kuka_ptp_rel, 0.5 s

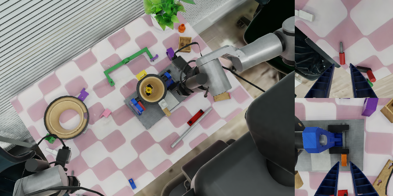R joints -50 -44 67 -114 -40 81 -14, 326 -97 63, 26 5 -96, 7 -100 -3, 23. L joints -55 90 -89 -91 94 47 115, 286 466 63, -2 1 -100, -63 -78 0, 34. Camera 153 208 1120, 20 -15 -97, -59 -81 0

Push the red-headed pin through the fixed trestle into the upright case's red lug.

R: GRIP(22.1)
L: PTP_REL {A1 1.42, A2 -3.54, A3 -0.23, A4 3.74, A5 -0.86, A6 -0.62, A7 -0.82}
L: GRIP(33.9)
